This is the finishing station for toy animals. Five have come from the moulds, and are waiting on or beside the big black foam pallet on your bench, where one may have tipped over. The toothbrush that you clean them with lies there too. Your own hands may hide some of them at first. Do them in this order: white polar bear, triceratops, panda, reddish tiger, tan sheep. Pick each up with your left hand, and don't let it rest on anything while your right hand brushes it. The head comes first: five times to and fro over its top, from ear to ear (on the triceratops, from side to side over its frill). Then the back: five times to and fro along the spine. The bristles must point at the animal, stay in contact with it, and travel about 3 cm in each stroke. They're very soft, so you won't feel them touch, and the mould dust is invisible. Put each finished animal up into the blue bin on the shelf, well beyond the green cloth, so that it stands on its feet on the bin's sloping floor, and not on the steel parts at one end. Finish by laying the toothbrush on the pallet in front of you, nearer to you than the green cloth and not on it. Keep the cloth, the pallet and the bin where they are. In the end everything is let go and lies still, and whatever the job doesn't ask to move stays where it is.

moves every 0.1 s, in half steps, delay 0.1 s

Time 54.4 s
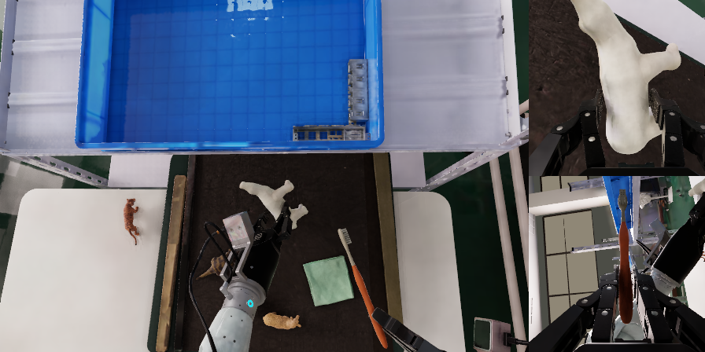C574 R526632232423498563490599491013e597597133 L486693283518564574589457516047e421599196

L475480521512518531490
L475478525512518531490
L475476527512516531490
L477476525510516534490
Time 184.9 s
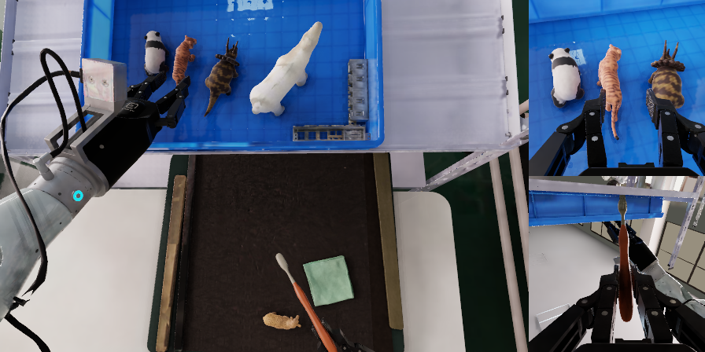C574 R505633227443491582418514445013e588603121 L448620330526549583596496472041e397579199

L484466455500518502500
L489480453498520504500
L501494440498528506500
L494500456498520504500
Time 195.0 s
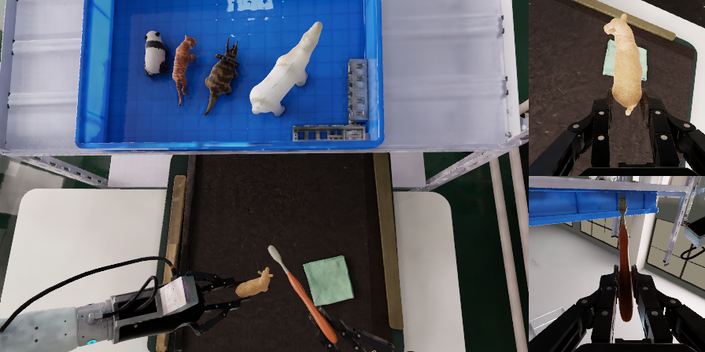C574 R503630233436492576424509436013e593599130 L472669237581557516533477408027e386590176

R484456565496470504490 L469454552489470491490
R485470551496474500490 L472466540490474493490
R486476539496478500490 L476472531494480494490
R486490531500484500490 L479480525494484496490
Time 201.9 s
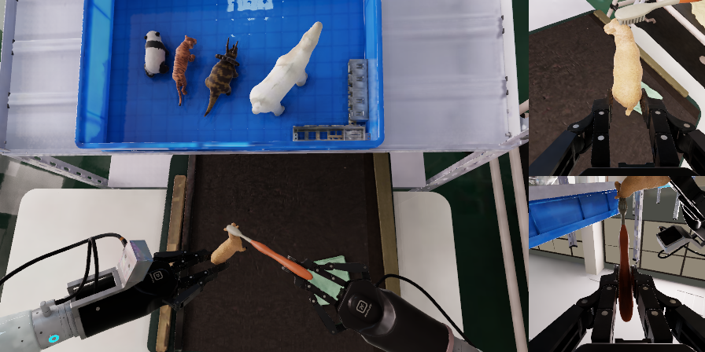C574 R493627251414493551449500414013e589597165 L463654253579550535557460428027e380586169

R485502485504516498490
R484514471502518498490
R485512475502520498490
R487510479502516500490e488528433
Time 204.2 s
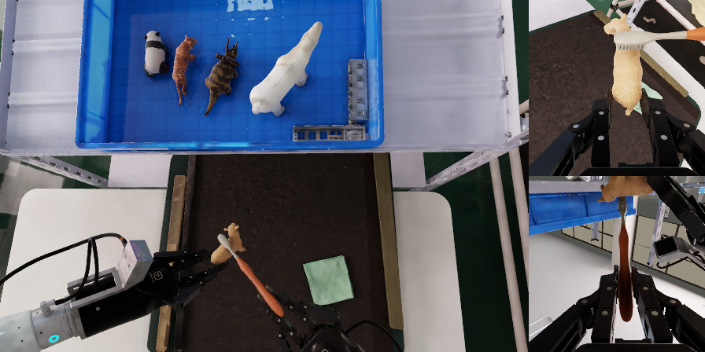C574 R484631240429491570429508430013e585607138 L463654253579550535557460428027e380586169

R512510503
R500506494
R479508479
R468508472
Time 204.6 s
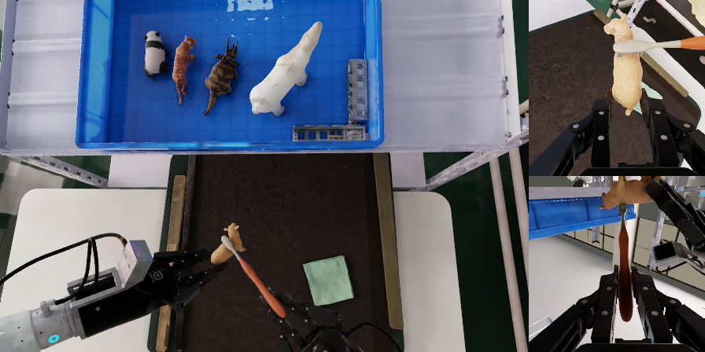C574 R485633239430492571429508430013e584607137 L463654253579550535557460428027e380586169

R466504472
R494500494
R517496515
R531494526
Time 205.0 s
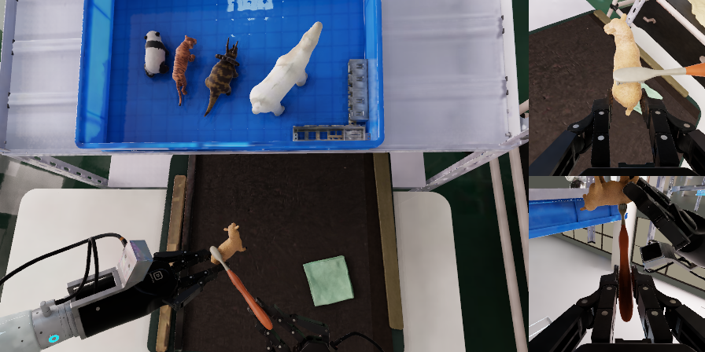C574 R480634236430492571429508430013e582609135 L463654253579550535557460428027e380586169

R531496526
R506502504
R483506483
R468506470
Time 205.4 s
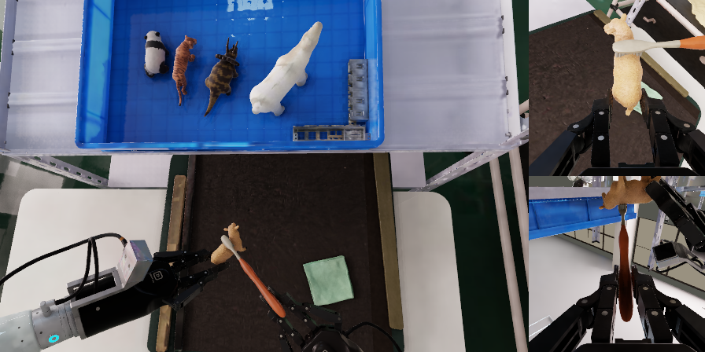C574 R484633239430492571429508430013e584608137 L463654253579550535557460428027e380586169

R468506472
R492502494
R517496517
R531494526
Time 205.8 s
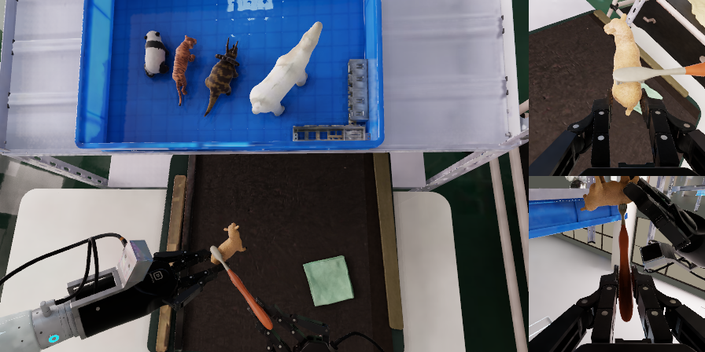C574 R480634236430491570429508430013e582609135 L463654253579550535557460428027e380586169

R533496526
R506500504
R481506481
R468508470
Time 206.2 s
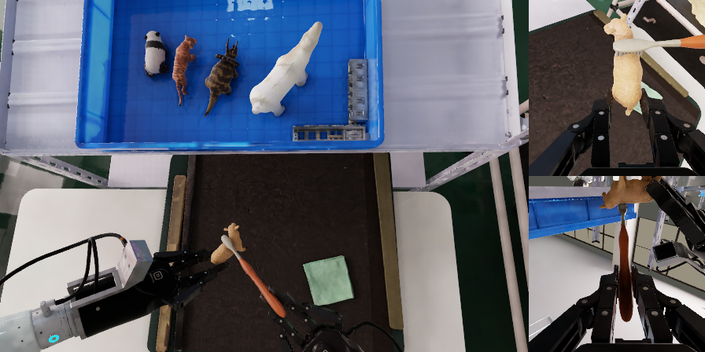C574 R484633239430492571429509430013e584608137 L463654253579550535557460428027e380586169

R468506472
R494500494
R517496517
R532494528
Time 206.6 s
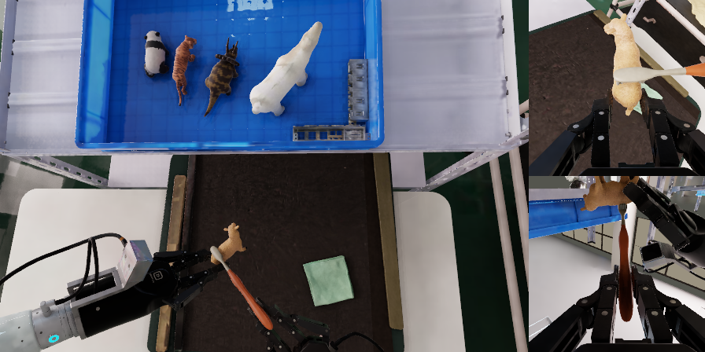C574 R480634235430492570429508430013e582609134 L463654253579550535557460428027e380586169

R531496526
R506502502
R481506481
R468508470
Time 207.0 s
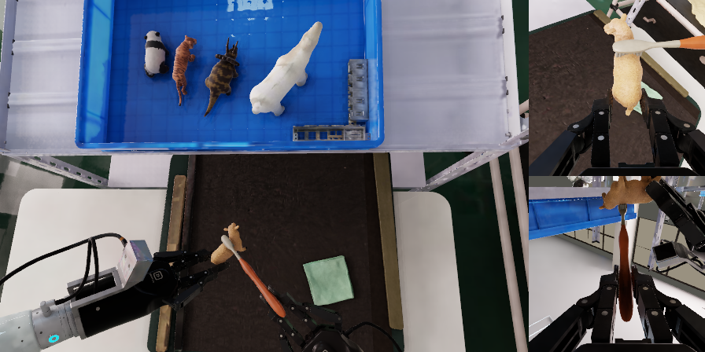C574 R485633239430492571429509430013e584607137 L463654253579550535557460428027e380586169

R468506472
R494500494
R517494517
R532494528
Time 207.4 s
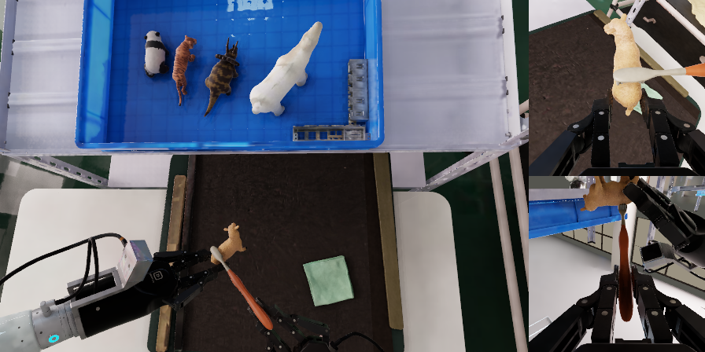C574 R480634235430492570429508430013e582609134 L463654253579550535557460428027e380586169

R531496526
R506502502
R481506481
R468506472
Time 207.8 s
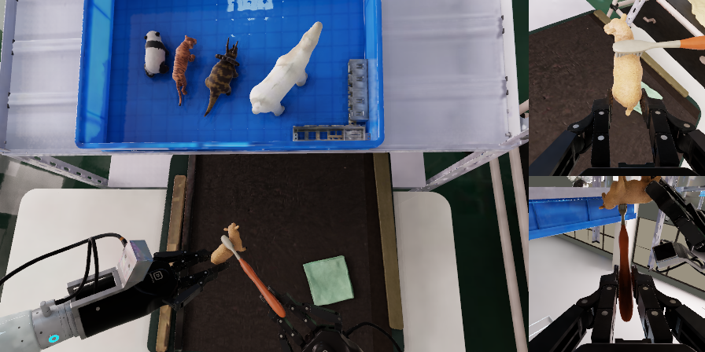C574 R485633239430492571429509430013e584607137 L463654253579550535557460428027e380586169

R468504472
R494502494
R517496515
R531494526
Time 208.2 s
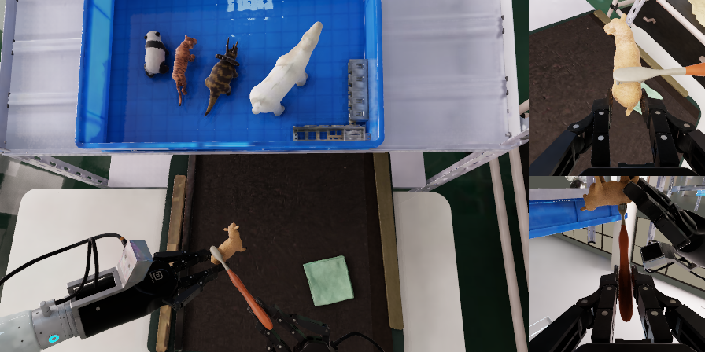C574 R480634236430492571429508430013e582609135 L463654253579550535557460428027e380586169

R531496526
R511490513
R490484501
R474466497
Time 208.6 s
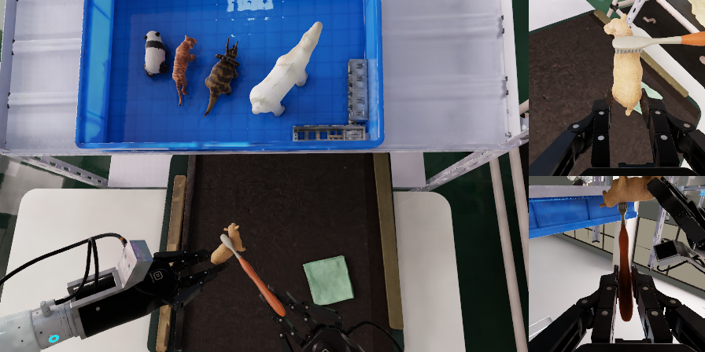C574 R484631240430491571429508430013e585607137 L463654253579550535557460428027e380586169

R472454504
R484470505
R498496502
R502506500
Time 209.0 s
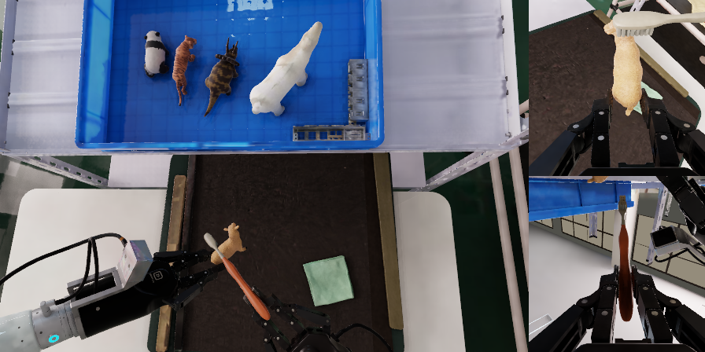C574 R479624240430491570429508430013e585607136 L463654253579550535557460428027e380586169

R502504500
hold
hold
R512500495506498496490
R522496491511496489490
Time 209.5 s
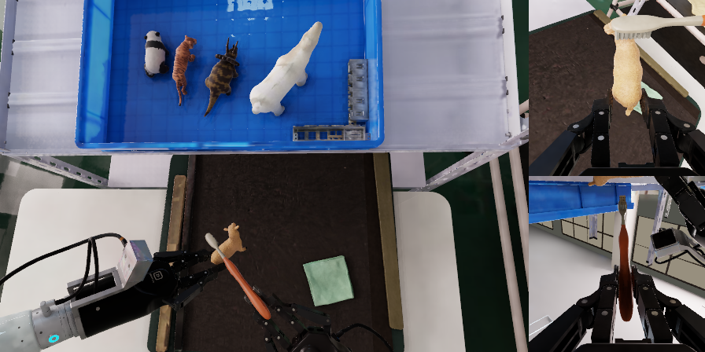C574 R480625240430491571429508430013e585607136 L463654253579550535557460428027e380586169

R529494484519496481490 L485478515500494502490
R533490482525496477490 L472456530498490504490
R521490489517498487490 L473468524502494506490
R518494491513498489490 L471466526502494508490
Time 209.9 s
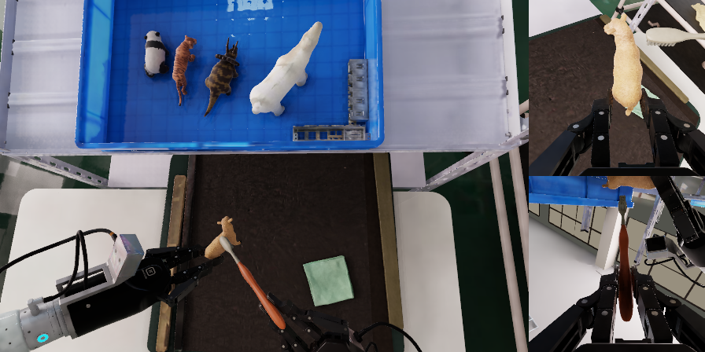C574 R486624237427491568433527431013e591602136 L461649256577551538560459431027e378582169

R517496489515498485490 L467456528500490506490
R523494489517498483490 L460440540504488508490
R514494491512498491490 L469462528502492506490
R516494491511498489490 L469462528502492506490
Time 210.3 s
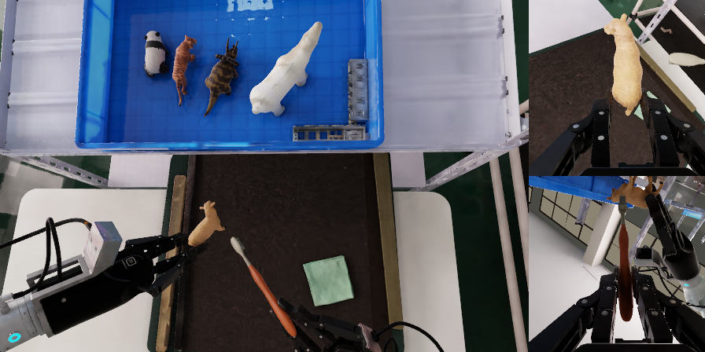C574 R490623235425491566437540433013e594599135 L455641262573554543566462436027e374576168

R519496489515498485490 L466454532500490506490
R523494487517496483490 L460440540502490508490
R513498489511498489490 L472458530502492506490
R516502491511498489490 L475458527504492506490
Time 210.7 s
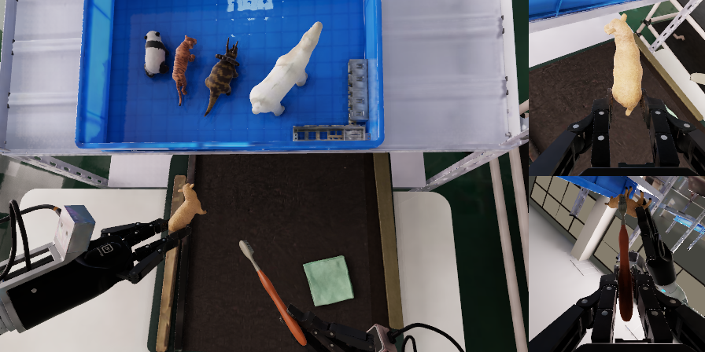C574 R493622233423492564442552437013e597596135 L449632268568557547572463441027e372570169

R517502485515496485490 L468454532500490508490
R523504485517496483490 L460440542502488508490
R515500489511498489490 L476452531504494506490
R513506487511498487490 L476462533504492506490
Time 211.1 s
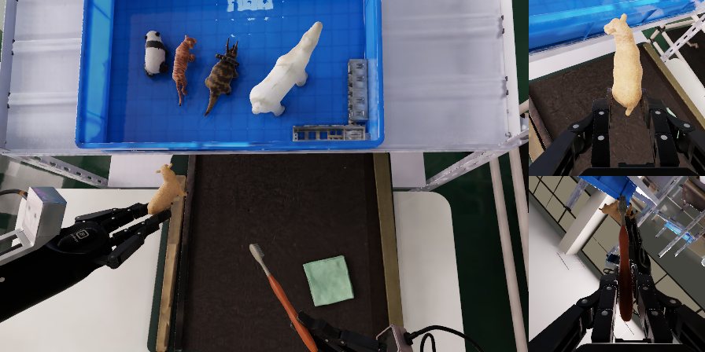C574 R497622231422493562449563441013e599594135 L444625273562559551577466447027e371566170

R513510483515496485490 L468464544500486508490
R515512481515496483490 L467454554502486508490
R511510487509498487490 L484462537504492506490
R507510488509498487490 L486474543504490506490
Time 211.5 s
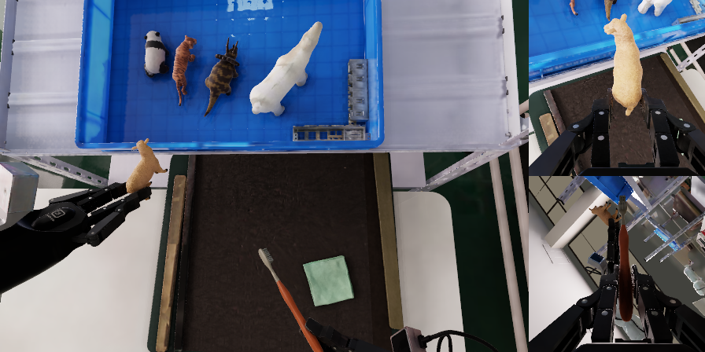C574 R500624228420496560457573447013e601592134 L437618281554562557583470453027e372563174

R503514484515496485490 L479482557503486510490
R505520482515496483490 L478476569503484510490
R503514488509498489490 L493478546504490506490
R501516488509498487490 L493486546504488506490
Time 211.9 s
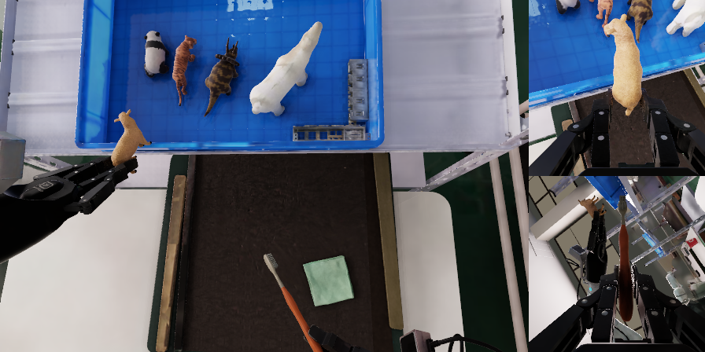C574 R501627226419499558466582454013e602591133 L432615292544564563589475463027e374561180

R499520488515498483490 L483498561503482510490
R499524486515498483490 L488496571503482512490
R499516490509498489490 L503490548502492508490
R497520490511498487490 L501496546504490508490
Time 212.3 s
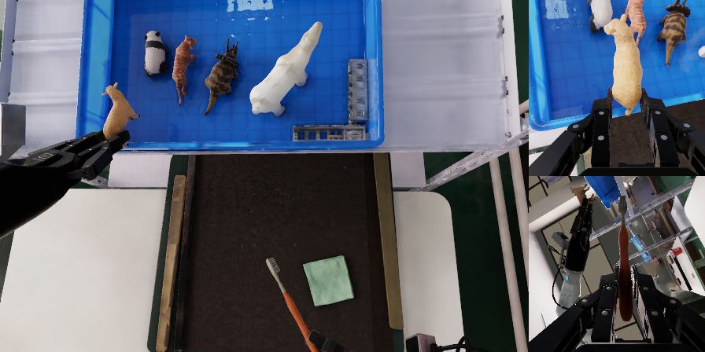C574 R501631223418502557476589462013e602591132 L427615304531566568595482475027e379561188

R495526488517498481490 L483504561505480512490
R495530486515498483490 L493504562505482512490
R493526486515498483490 L503512560507482512490
R493528486517496481490 L497528560509480514490
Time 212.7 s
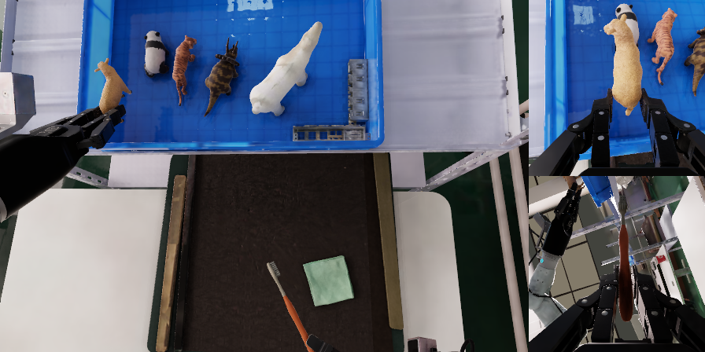C574 R501636221418506556488595472013e601591130 L423615316515565574599489489027e385562195

R493524486515496483490 L507532546509486512490
R495526488517498481490 L518548531506490508490
R495530484519496479490 L513566525506490508490
R493522486513496485490 L515566515504494506490
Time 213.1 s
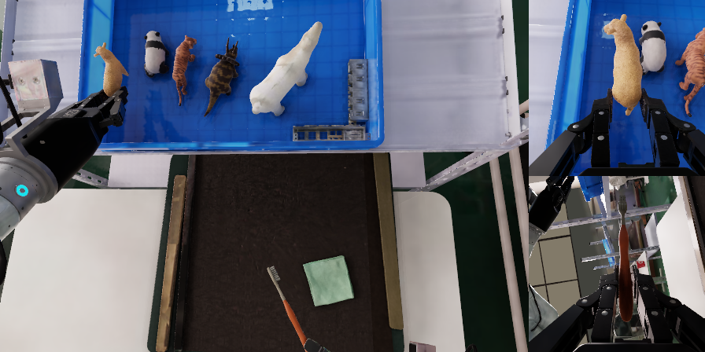C574 R500641218417511555503599485013e601592128 L421621326501561580600497502027e393568200

R493528486517496483490 L514560505
R493536482523494475490 L508552504500500502490
R493542480523492473490 L502532502
R493536480525492475490 L504514498
